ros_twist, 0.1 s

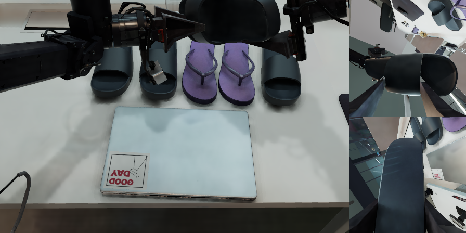R 346 -104 335, 24 88 -42, -41 -30 -86, 71. L 399 -27 283, 16 -99 -2, 87 15 -46, 68. Camera -119 12 674, 62 -1 -79, 0 -100 1

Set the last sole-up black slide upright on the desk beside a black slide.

right_twist: {linear: {x: 0.000, y: 0.000, z: 0.000}, angular: {x: 0.00, y: 0.00, z: 0.00}}
right_gripper: {position: 0.031}
left_twist: {linear: {x: 0.000, y: 0.000, z: 0.000}, angular: {x: 0.00, y: 0.00, z: 0.00}}
left_gripper: {position: 0.028}
